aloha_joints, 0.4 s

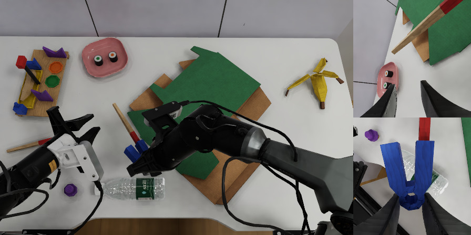R joints 56 97 -70 21 50 14, 169 51 174, -9 44 -89, 49 -76 -42, 27. L joints -3 67 -12 54 -30 18, 274 194 161, 75 -46 -47, -64 -32 -70, 30. Camera -5 2 856, 39 -1 -92, 0 -100 1
[-0.049, 1.167, -0.216, 0.941, -0.529, 0.319, 0.28, 0.985, 1.696, -1.224, 0.366, 0.874, 0.244, 0.25]

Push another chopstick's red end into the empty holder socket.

[-0.018, 1.150, -0.196, 0.776, -0.407, 0.134, 0.29, 0.980, 1.700, -1.234, 0.363, 0.882, 0.248, 0.00]
